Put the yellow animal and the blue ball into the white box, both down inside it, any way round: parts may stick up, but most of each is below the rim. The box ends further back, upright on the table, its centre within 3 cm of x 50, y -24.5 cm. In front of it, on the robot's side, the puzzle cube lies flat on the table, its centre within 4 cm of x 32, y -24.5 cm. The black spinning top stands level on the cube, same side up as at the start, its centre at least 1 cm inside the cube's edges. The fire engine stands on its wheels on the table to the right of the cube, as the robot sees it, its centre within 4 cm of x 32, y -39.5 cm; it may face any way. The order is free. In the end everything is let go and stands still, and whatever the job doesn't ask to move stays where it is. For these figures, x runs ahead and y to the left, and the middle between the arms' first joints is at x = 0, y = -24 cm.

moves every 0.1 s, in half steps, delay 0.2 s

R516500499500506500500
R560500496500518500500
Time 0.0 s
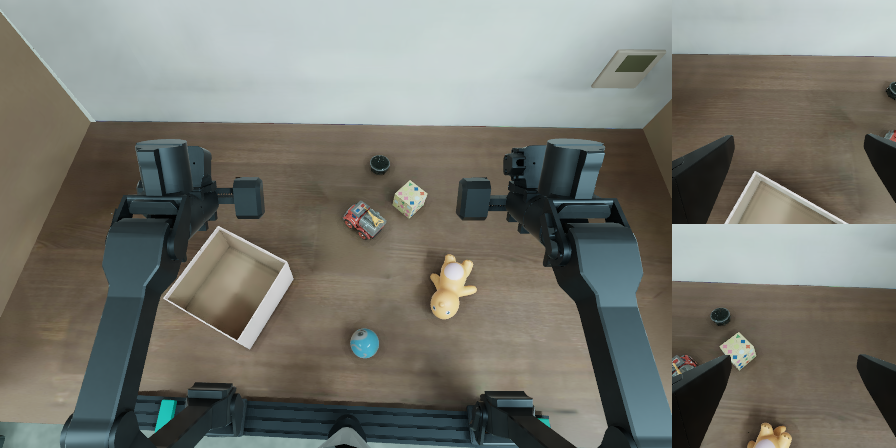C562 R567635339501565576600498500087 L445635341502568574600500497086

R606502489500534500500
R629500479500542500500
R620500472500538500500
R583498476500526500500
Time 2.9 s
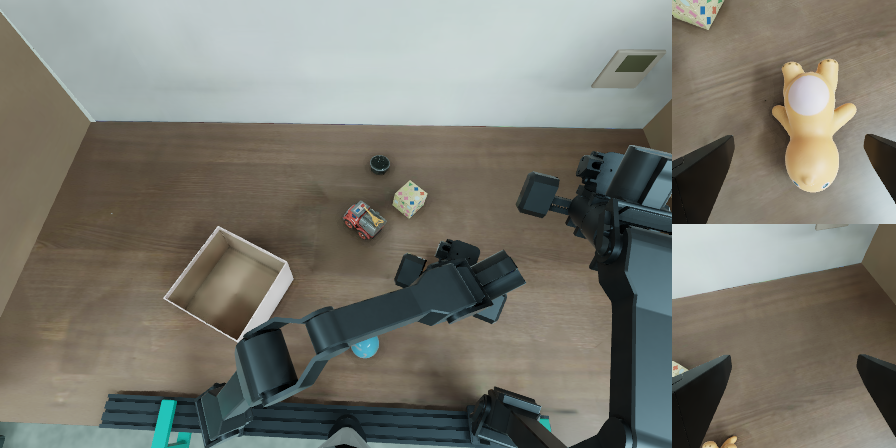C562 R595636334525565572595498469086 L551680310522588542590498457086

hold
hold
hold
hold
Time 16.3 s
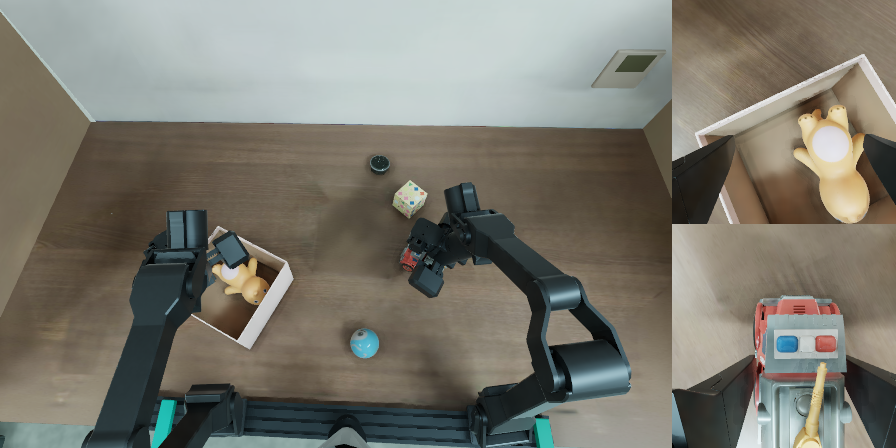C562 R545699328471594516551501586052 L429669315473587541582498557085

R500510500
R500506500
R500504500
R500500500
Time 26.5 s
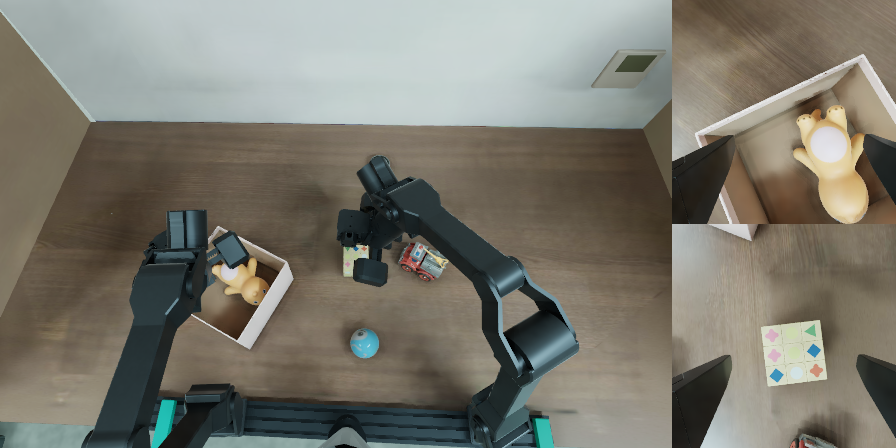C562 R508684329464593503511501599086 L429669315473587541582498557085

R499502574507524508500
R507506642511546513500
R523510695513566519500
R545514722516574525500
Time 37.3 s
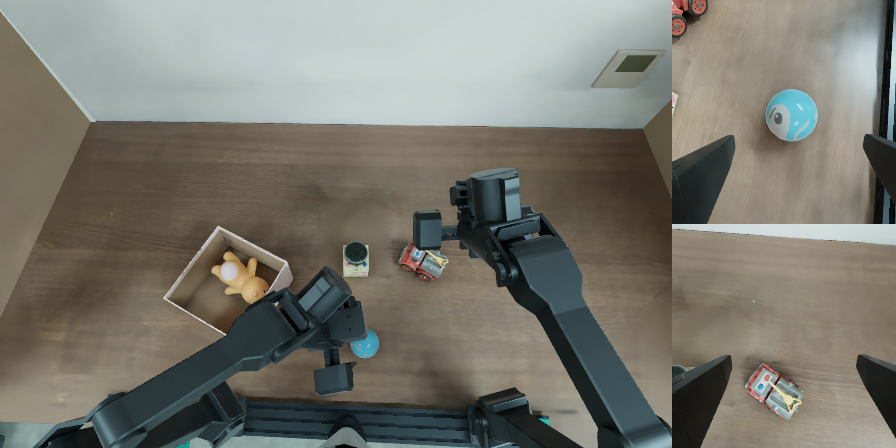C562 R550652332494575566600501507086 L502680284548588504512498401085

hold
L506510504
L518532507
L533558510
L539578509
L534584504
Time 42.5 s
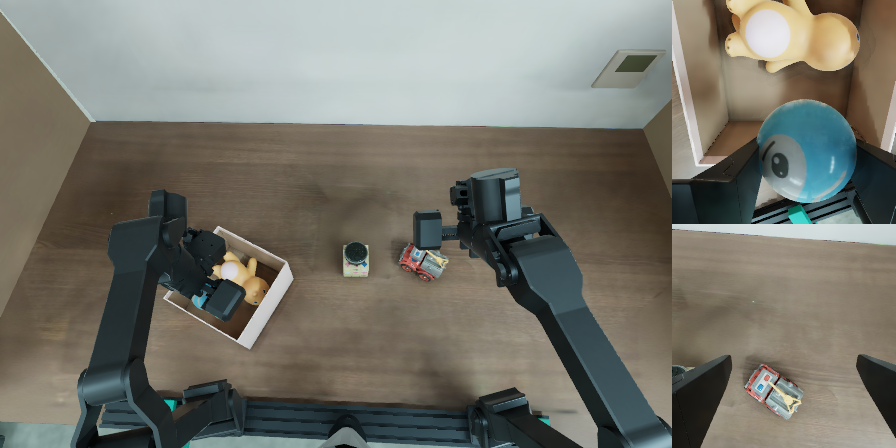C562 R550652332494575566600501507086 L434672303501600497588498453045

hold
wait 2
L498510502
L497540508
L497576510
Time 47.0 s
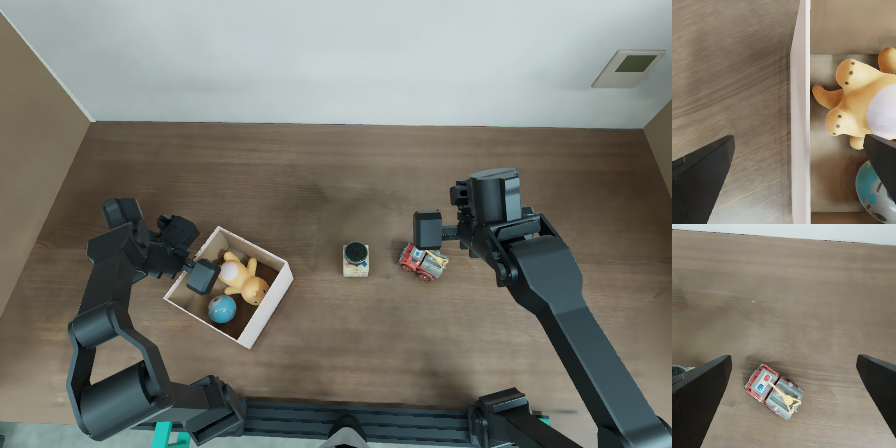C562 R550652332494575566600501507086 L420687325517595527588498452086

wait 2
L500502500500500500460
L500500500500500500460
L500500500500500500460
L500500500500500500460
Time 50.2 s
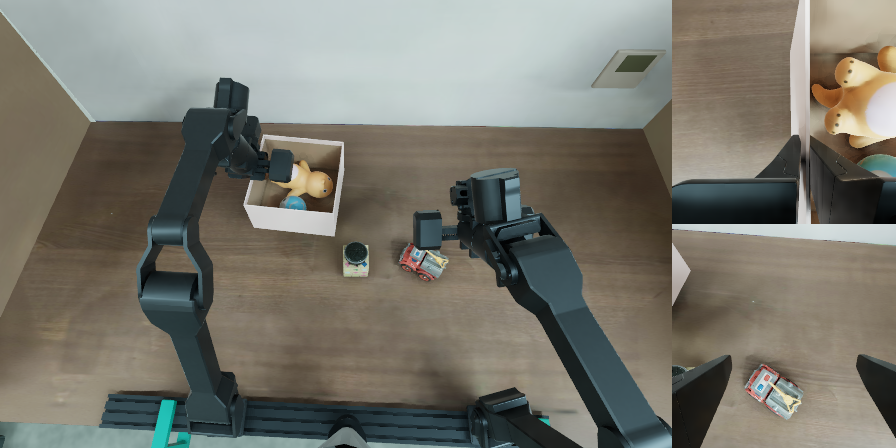C562 R550652332494575566600501507086 L457668370505595530599499488001

L619558514504488498499
L573534507502492500499
L528510504
L502500504
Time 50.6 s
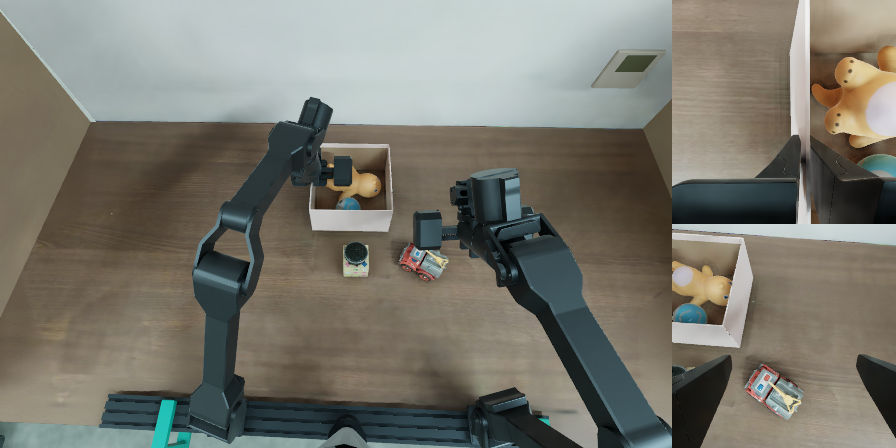C562 R550652332494575566600501507086 L483683374503595531600498497001

hold
hold
hold
hold
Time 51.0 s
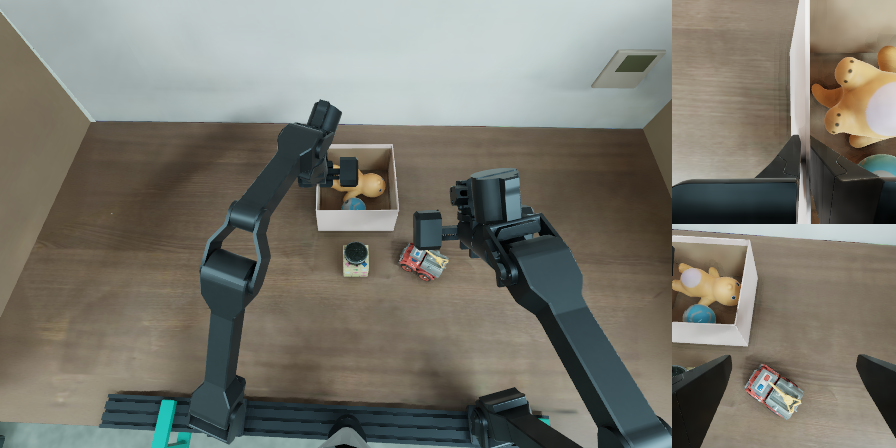C562 R550652332494575566600501507086 L485684375502595531600499498001

hold
L502502500
L502506500
L500508500502500498499
L500510500
L502510500
L500508500
L500506500
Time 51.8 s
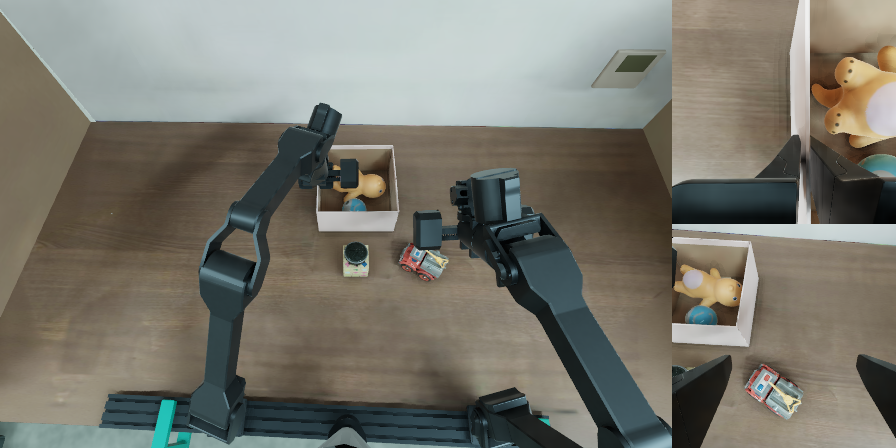C562 R550652332494575566600501507086 L485685375502595532600498498001

L500504500
hold
hold
hold
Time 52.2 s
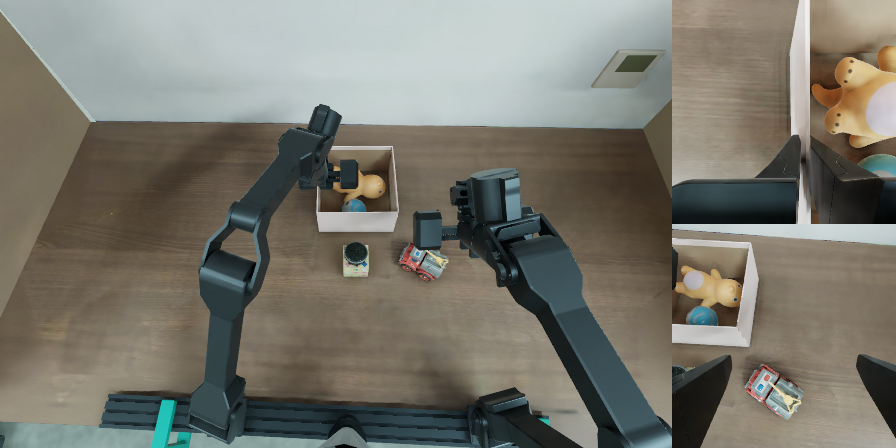C562 R550652332494575566600501507086 L485686375502595533600498498001

L500500500500500500540
L500500500500500500540
L495472490502500500540
L489446479502500500540
L465428458510500501536
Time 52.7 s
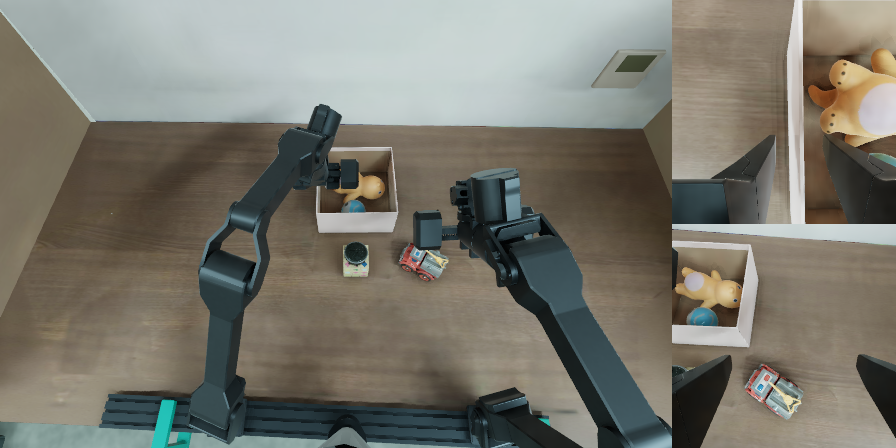C562 R550652332494575566600501507086 L485685375503594533600498498040

L446428443516500501525
L434434436520500501500
L432436434522500501500
L436442438520500501500
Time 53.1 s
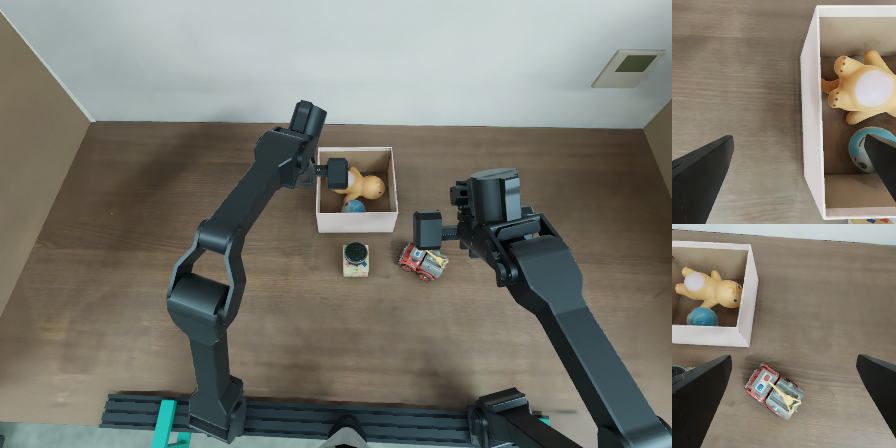C562 R550652332494575566600501507086 L477671366503591541600498498086

L442446444518500501500
L468470468510500501500
L489492489
hold
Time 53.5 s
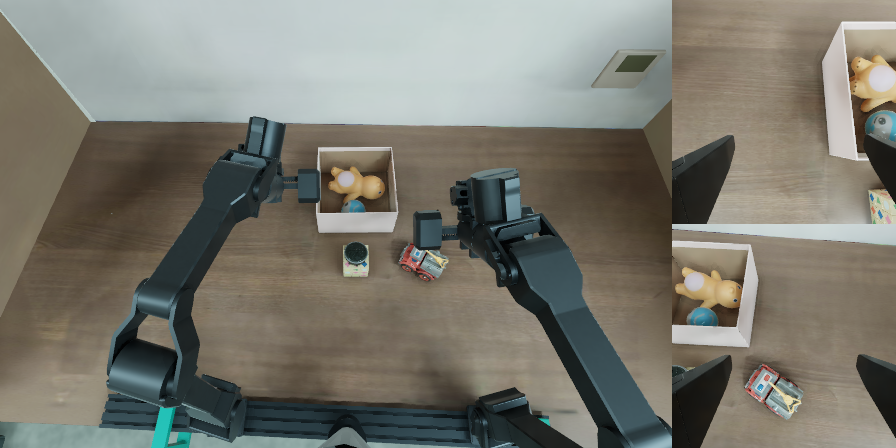C562 R550652332494575566600501507086 L465658354503584553600498497086

hold
hold
hold
hold
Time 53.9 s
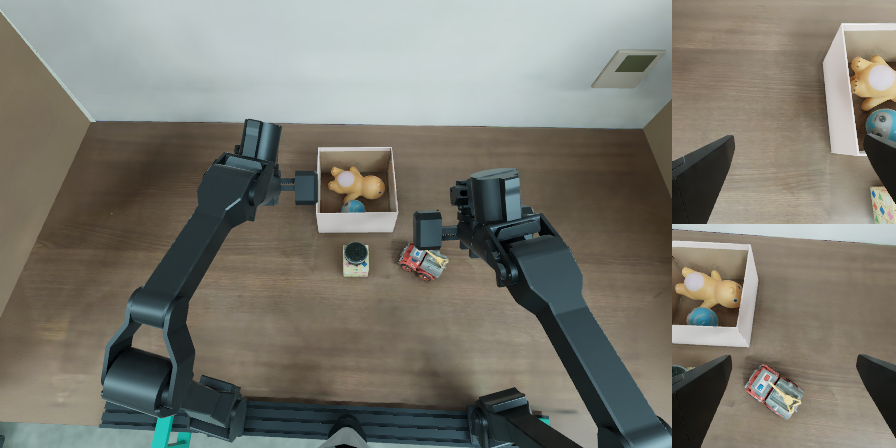C562 R550652332494575566600501507086 L465658354503585553600498497086

hold
hold
hold
hold
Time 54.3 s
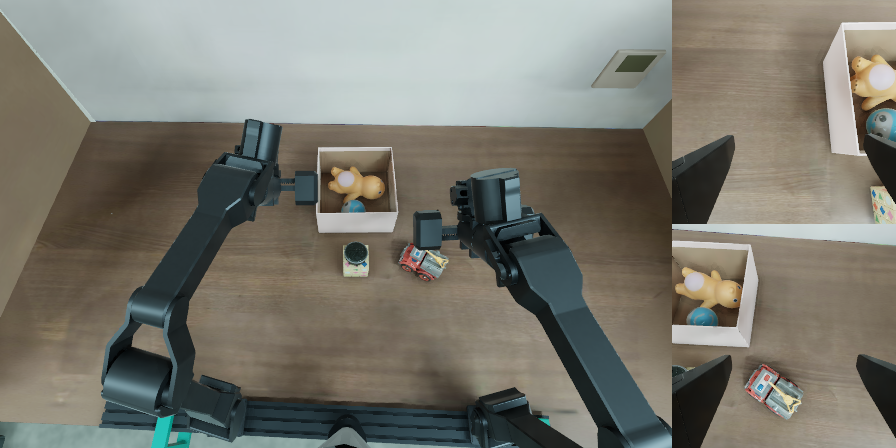C562 R550652332494575566600501507086 L465658354503585553600499497086

hold
hold
hold
hold
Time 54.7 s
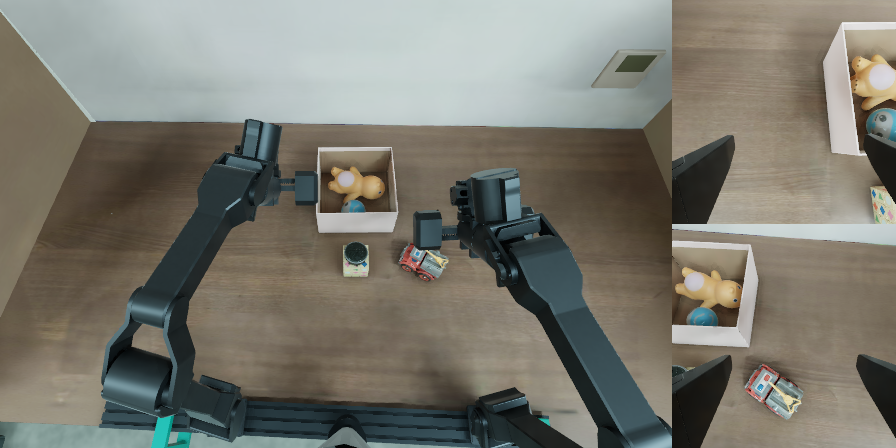C562 R550652332494575566600501507086 L465658354503585553600499497086

done
